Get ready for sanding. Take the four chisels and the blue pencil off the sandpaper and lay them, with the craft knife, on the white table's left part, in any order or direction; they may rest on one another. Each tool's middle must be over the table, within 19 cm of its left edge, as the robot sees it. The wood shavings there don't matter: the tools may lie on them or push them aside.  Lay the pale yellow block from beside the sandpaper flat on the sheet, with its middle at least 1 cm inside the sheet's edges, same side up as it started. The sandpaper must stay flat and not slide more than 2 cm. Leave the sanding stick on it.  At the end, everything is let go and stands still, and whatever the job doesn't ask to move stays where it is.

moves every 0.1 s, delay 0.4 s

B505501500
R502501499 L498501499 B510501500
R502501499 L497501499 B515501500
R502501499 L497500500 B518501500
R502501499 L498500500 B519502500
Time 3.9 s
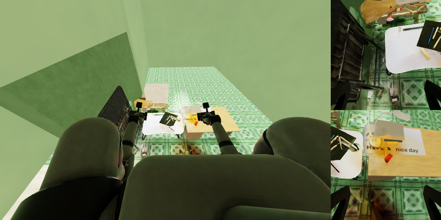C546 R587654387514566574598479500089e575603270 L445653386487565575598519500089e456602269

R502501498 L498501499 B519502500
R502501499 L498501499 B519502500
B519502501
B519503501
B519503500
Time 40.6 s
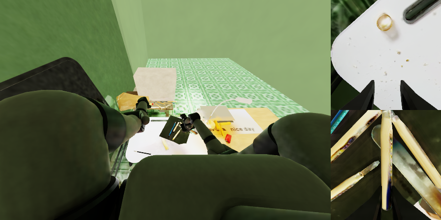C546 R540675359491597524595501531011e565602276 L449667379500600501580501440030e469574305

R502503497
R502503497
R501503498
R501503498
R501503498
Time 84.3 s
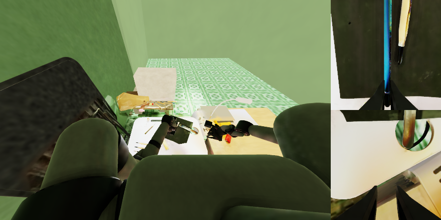C546 R578659335462590520547500588023e617555264 L509673350510597523591500458006e472606271

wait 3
L486497500500501500495
L471493500500502500495
L474494502
L473495504501502501495
L469497502
L460497504501502501495
L460498503500502500495
L461497504501503500495
L461497506
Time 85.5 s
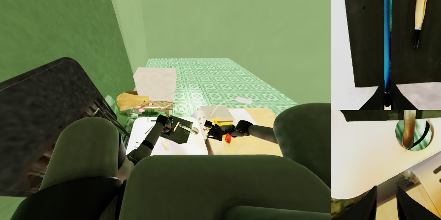C546 R578659335462590520547500588023e617555264 L499672348511597522589500455006e463605269

L461498505501502500495
L462497504e467483501
L461496505501502500495e469482502
L459496507502502502495
L459498505501503501495
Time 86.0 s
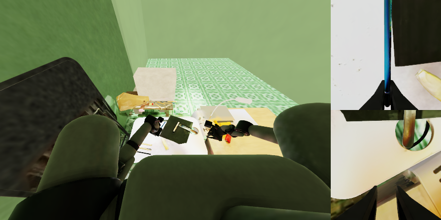C546 R578659335462590520547500588023e617555264 L481672347512597520587500450006e447600268

L461498504
L459499505501502501495
L462501504
L464502503501502501495
L478500504
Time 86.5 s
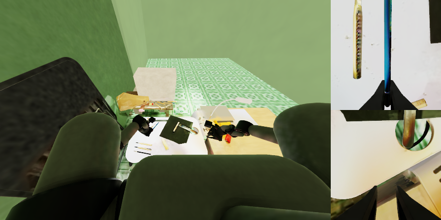C546 R578659335462590520547500588023e617555264 L464672347514597519584499446006e434593267

L485505504
L488510505501501500495
L488511505
L493508505
L497504506
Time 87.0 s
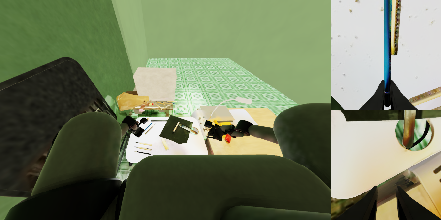C546 R578659335462590520547500588023e617555264 L449674347513597519583500444006e427587266

L499504505
L500505505
L501506505
L502506504
L502506504
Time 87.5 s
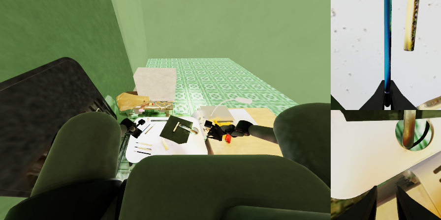C546 R578659335462590520547500588023e617555264 L444678347513597519582500443006e427587267

L502503504
L502501503501502500514
L502500502501502500514
L502500502500501500511
L501499503
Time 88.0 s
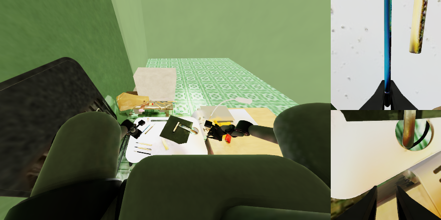C546 R578659335462590520547500588023e617555264 L444682347513597520583500444006e429588267

L501499503
L500500502
hold
hold
hold
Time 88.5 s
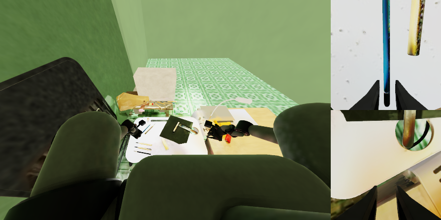C546 R578659335462590520547500588023e617555264 L444681348513597520582500443018e429588267

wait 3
L501488501
L502475501
L519469507503499498519
L529472509504498498519
L536484511504498498511
L540497508502499497500
L538502507502499497500
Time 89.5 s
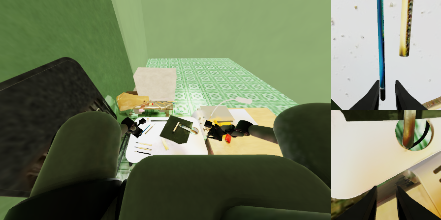C546 R578659335462590520547500588023e617555264 L447675348514597520582500442022e428587267

L537503506502499498500
L536502508502498499500
L537503507502499499500
L538502508502499498500
L536501509502499498500
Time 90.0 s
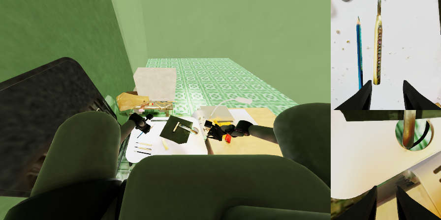C546 R578659335462590520547500588023e617555264 L464669354517595526583501444037e433591269

L535501509503499499500
L537500510503499499500
L538501509502499498500
L537502508502499498500
L536500510503499498500
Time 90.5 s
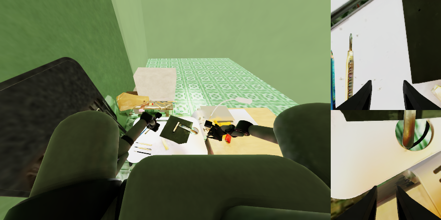C546 R578659335462590520547500588023e617555264 L481669358519594530584501446037e445597273

L537500510503499498500
L538500510503499498500
L538500510503499498500
L537499510503499498500
L536499510503499499500
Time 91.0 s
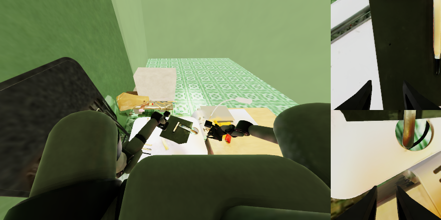C546 R578659335462590520547500588023e617555264 L499669363520592534585500448037e457600277

L523499507
L519502506502500499500
L516505507502499499500
L515508504
L516504504502499499500
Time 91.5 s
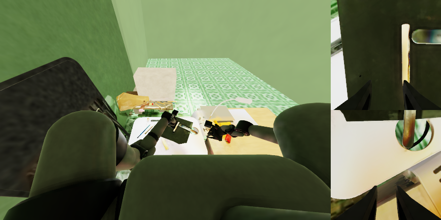C546 R578659335462590520547500588023e617555264 L518669367523590538586499449037e471600281

L509502505
L503506503
L500509502
L498508502
L499507503
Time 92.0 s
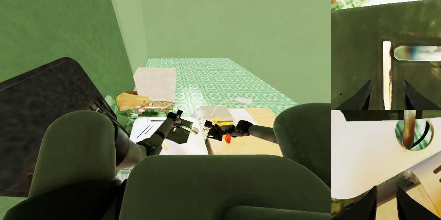C546 R578659335462590520547500588023e617555264 L525671369524589540586500449037e477598283

L500507503
L499507502
L499504502
L499502502
L498500502
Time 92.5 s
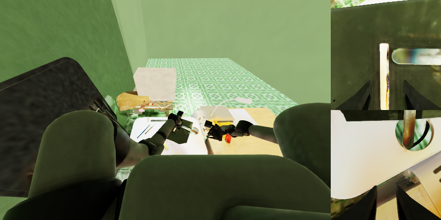C546 R578659335462590520547500588023e617555264 L526675370523589540586501449037e479598284

L498500502
L498501502
L498501501
hold
hold
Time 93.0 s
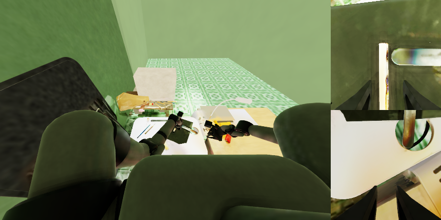C546 R578659335462590520547500588023e617555264 L526676370523589540586501450037e480597285

L499502500
L499502500
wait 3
L500506500
L499511500
L498513500500500500500
L499510501
L501506501
L502504501
L501502501500500500463
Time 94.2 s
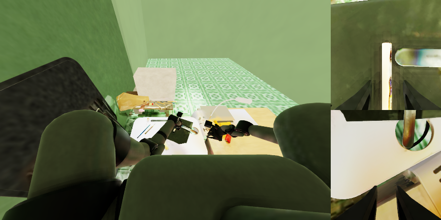C546 R578659335462590520547500588023e617555264 L525679370523588541587501450037e480597285

L500501501500500500463
L500501499500500500478
L500501499500500500489
L500496499499500500489
L501488500500500500490
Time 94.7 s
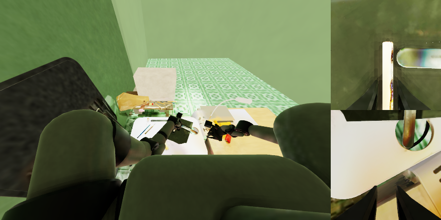C546 R578659335462590520547500588023e617555264 L525681371523588541587500450011e481596286

L501482500
L501480497
L499491495
L500500496
L500505495
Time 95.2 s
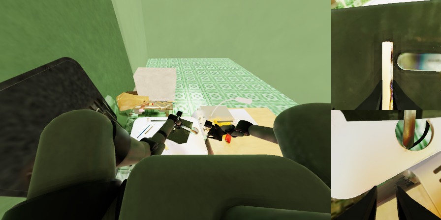C546 R578659335462590520547500588023e617555264 L525676372523588542587500451011e480596286

L501505495
L501505495
L501504495
L501504496
L500502498
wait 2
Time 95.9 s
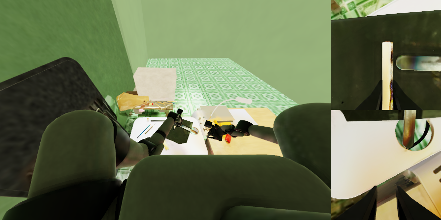C546 R578659335462590520547500588023e617555264 L525671372524587543587501451011e478598284

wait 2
L485498498
L471495496
L471497498
L470502496
L468501496
L461499497
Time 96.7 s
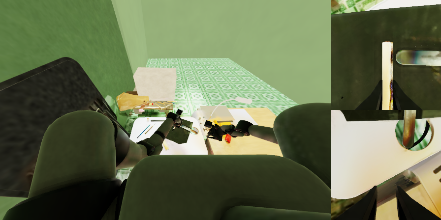C546 R578659335462590520547500588023e617555264 L522671371523588542587500450011e476598283

L472501498
L473502498
L470501497
L461499499
L470502500
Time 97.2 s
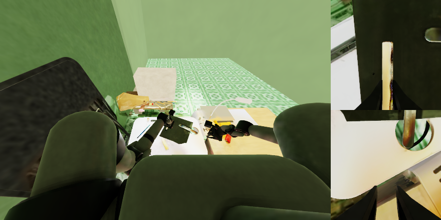C546 R578659335462590520547500588023e617555264 L507670368523588542587501450011e464601278

L475501498
L472499499
L460498500
L470501500
L476500499
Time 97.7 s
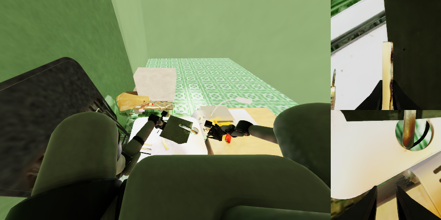C546 R578659335462590520547500588023e617555264 L493671366522589541587501450011e454600274

L473498499
L460498499
L470500500
L476500499
L473498499
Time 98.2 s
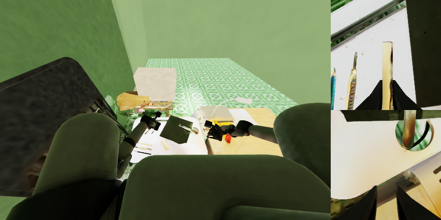C546 R578659335462590520547500588023e617555264 L481671364524588540586500450011e446599271

L460498499
L471499500
L477500499
L473501499
L462502498
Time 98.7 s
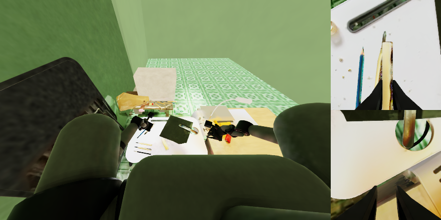C546 R578659335462590520547500588023e617555264 L465671363523588541587500450011e438596267

L472501499
L483508498
L488512500
L485513500
L488509502
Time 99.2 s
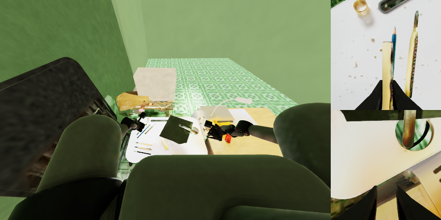C546 R578659335462590520547500588023e617555264 L450671362522588541587501450011e432593265

L492505504
L495505504
L497504505
L498505505
L499505505
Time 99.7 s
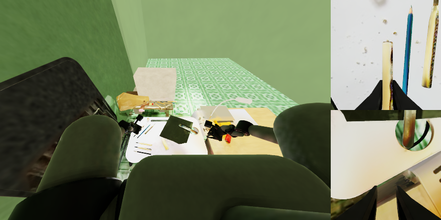C546 R578659335462590520547500588023e617555264 L445677360523589540587500450011e431592264

L500505506
L500502507
L500501505501500500514
L499500503500500500514
L499499503500500500512
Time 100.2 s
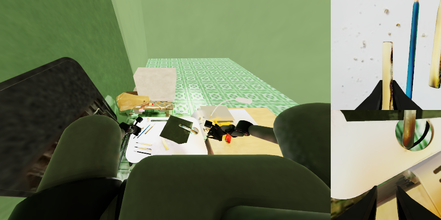C546 R578659335462590520547500588023e617555264 L444681359523589540587500451011e433593265

L498499503
L498499504
L498499504
L499499503
L499499502
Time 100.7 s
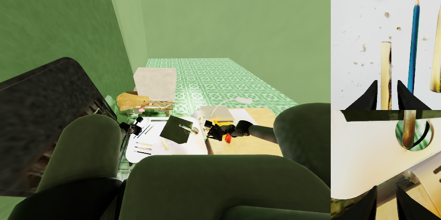C546 R578659335462590520547500588023e617555264 L444682360524588540587499450023e433593266

L499499502
L499499502
L499499502
L500500502
hold
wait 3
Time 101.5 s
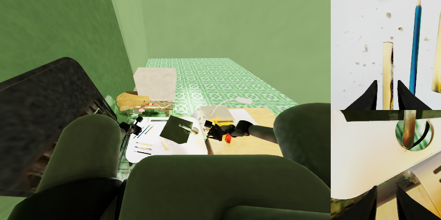C546 R578659335462590520547500588023e617555264 L444681360523588541587500450024e433593266

L500489499500501500500
L501477499500502501500
L505475497501510502534
L507484492500516504534
L513493486499519506520
L517494487499520506500
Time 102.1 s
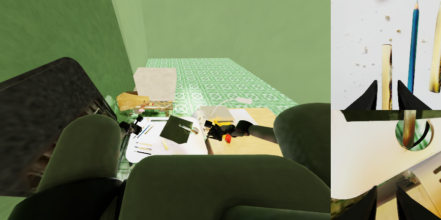C546 R578659335462590520547500588023e617555264 L445678361523588541586500450024e432593265

L519494489500520505500
L517496489500519505500
L519499487500519506500
L520501487500519505500
L520500488500519505500
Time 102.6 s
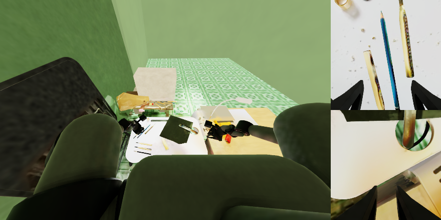C546 R578659335462590520547500588023e617555264 L450671357527590534569507428057e425586264

L518500488499519506500
L520500487499520505500
L519500488500520505500
L518501487500519505500
L519501487500519505500
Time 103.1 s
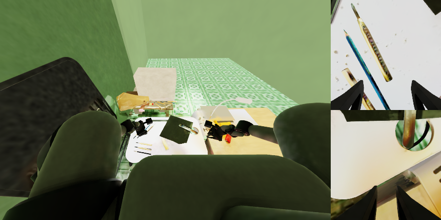C546 R578659335462590520547500588023e617555264 L459670352527593525541512410057e422581266

L520501487500519505500
L520501487499519505500
L521500487499519505500
L521500488500519505500
L522500488500520505500
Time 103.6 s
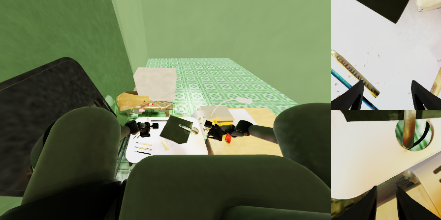C546 R578659335462590520547500588023e617555264 L468670346525595517507515401057e422577269

L522500487499520505500
L521501488499519505500
L521501488500519505500
L520501487500519505500
L519502486499519505500
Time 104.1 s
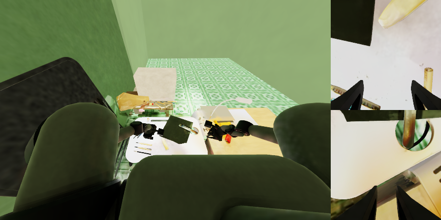C546 R578659335462590520547500588023e617555264 L477670340519598509473514405057e423575272

L518502487499519505500
L519502488499519505500
L520503487499519505500
L520503487500519505500
L512503491500511503500
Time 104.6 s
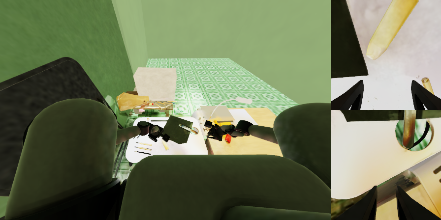C546 R578659335462590520547500588023e617555264 L488669335512599503439510421057e426574277

L510504492499509503500
L509505491499511504500
L511506489499512504500
L509504492499508502500
L504506495500504501500
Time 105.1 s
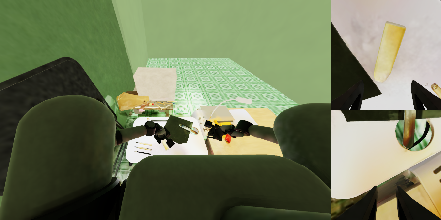C546 R578659335462590520547500588023e617555264 L495669331506600502422506438057e430575280

L502508496500503501500
L503510493499503501500e506501504
L505510493499503501500e506502504
L505509494499503500500
L504506497
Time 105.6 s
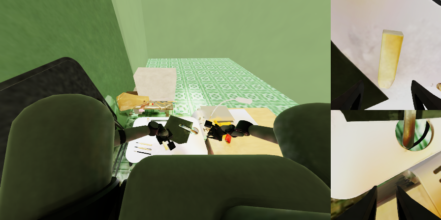C546 R578659335462590520547500588023e617555264 L498670329502600502414502448057e433575282

L502505496
L501504496
L501503496
L501503496
L501503497
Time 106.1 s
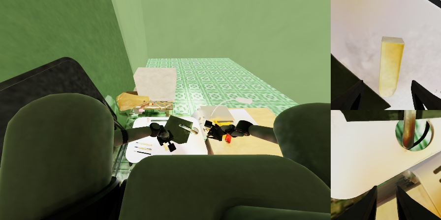C546 R578659335462590520547500588023e617555264 L499673328501600501413501451057e434576283

L500503497
L500502498
L500502498
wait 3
L499505499500504501500
L498508498500508501500
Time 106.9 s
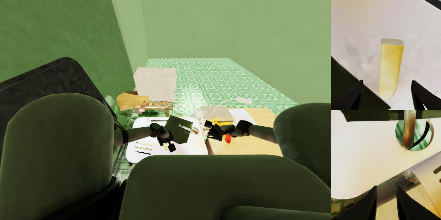C546 R578659335462590520547500588023e617555264 L499674328501600501412501452057e435576284

L499512499500506500500
L501513502
L502512502
L502512500
L502508501
L501505503
L501501504500499500460
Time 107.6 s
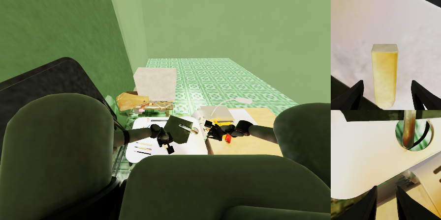C546 R578659335462590520547500588023e617555264 L498678327500600501409500459057e436577284

L501500504500499500460
L500500503500499500460
L500500503500499500474
L499500503500499500475
L500500502500499500475
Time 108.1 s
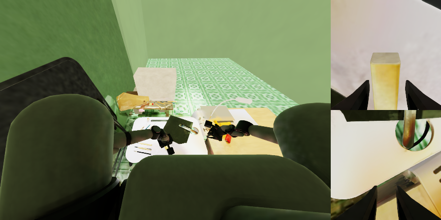C546 R578659335462590520547500588023e617555264 L499681326500600500409500459034e438579284

L500491501
L500481500
L502484500
L497494503
L497501499
